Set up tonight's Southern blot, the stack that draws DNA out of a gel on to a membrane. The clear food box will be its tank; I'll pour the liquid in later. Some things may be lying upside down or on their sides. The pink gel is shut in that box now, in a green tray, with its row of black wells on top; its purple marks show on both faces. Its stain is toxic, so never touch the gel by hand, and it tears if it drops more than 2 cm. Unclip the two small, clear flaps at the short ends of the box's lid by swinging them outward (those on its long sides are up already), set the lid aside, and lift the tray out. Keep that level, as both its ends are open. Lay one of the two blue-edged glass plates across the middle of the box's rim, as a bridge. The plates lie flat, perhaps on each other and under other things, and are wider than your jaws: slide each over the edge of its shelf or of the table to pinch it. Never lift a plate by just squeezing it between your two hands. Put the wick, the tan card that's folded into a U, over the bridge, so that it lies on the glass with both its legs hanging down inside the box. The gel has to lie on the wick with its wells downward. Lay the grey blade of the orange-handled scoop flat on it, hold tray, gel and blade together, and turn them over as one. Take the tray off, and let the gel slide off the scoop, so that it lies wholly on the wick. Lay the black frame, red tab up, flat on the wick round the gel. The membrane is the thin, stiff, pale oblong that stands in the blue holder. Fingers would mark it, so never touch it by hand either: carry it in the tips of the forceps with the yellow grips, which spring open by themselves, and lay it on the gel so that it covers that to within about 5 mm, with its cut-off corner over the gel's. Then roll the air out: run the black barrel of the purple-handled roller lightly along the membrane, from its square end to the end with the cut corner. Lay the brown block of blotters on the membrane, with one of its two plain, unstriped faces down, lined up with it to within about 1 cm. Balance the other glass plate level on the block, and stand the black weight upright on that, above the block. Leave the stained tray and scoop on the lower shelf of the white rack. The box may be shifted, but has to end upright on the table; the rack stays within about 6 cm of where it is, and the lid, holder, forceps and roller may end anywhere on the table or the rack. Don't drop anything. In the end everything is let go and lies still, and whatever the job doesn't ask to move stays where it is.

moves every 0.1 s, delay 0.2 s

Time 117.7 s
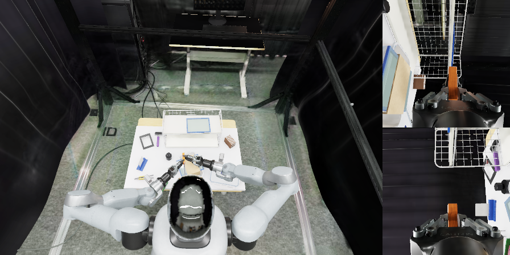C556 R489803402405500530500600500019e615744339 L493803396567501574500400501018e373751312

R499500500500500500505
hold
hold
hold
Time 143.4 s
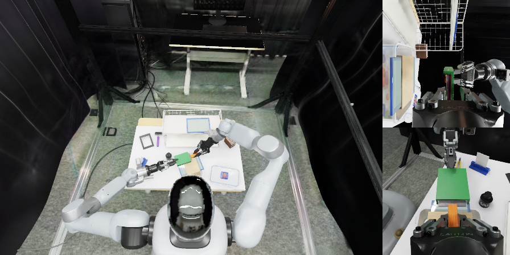C556 R506809405437574476464500593018e593706359 L484804396593500536500400501030e373759301

R495498498
R497498498
R499499499 L486501494
L473500488
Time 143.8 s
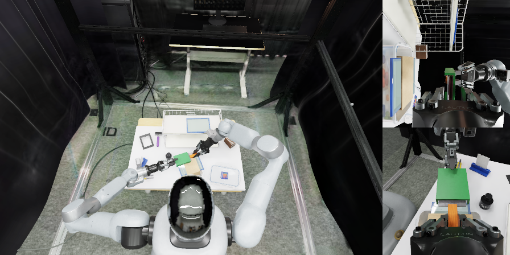C556 R505809404437573476464500593018e593706359 L484804396593500537500400501035e373759301

L470501490503501503500
L475500495506502506500
L482497502510504509508
L487494507513505512508e496485508
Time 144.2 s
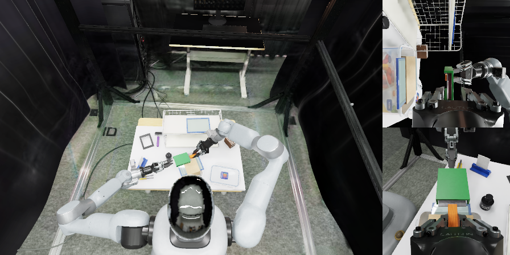C556 R504809404436573475464500593018e593706359 L475804393594501535502400498035e371754299

L489492510514505512510e496485510
L489495507514506513506
L489496507514505513508
L489493509514505512506
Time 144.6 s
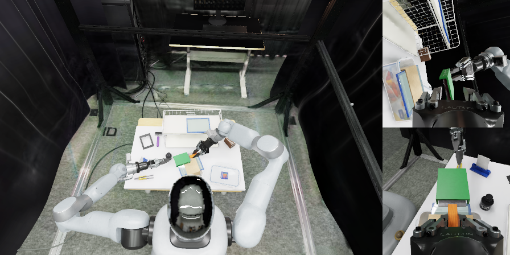C556 R504809404436573475464500593018e593706359 L471801395595508530514403480044e369750300

L489492509514505512509
L489492509515505512506
L489493508515506512509
L490492509514506512506
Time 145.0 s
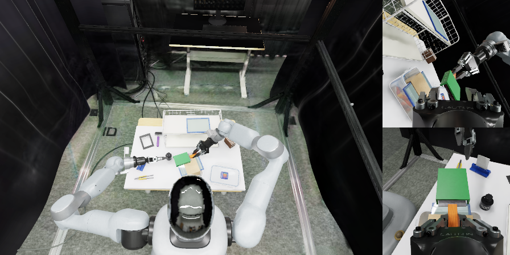C556 R504809404436573476464500593018e593706359 L467799398595520524529415457054e368746302

L489492510514505512509e498487505
L489492509515505512506e497487503
L490495506514506513509
L492494506514506512506
